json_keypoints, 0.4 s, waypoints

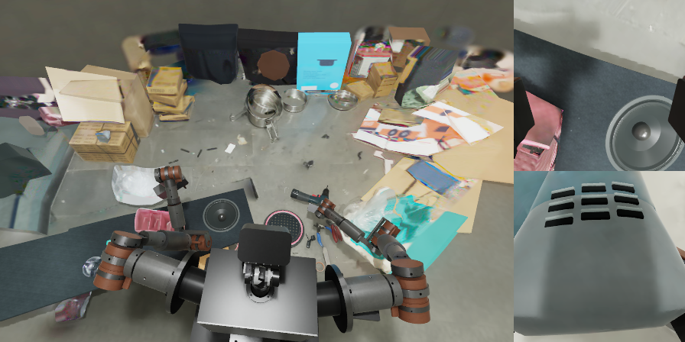R 589 -338 80, 56 -22 -80, -34 -94 2, 61. L 468 455 357, 31 2 -95, 63 -76 19, 72. Camera -193 10 1540, 57 4 -82, 9 -100 2
{"right": {"points": [522.6, -311.7, 176.2, 603.1, -299.8, 79.2, 575.8, -376.1, 81.1]}, "left": {"points": [430.6, 452.3, 471.3, 496.4, 420.0, 365.8, 438.9, 489.7, 348.7]}}

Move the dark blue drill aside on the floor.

{"right": {"points": [526.1, -312.2, 161.3, 602.8, -319.5, 66.9, 588.2, -359.1, 67.5]}, "left": {"points": [430.6, 452.3, 471.4, 496.4, 419.9, 365.8, 439.0, 489.7, 348.7]}}
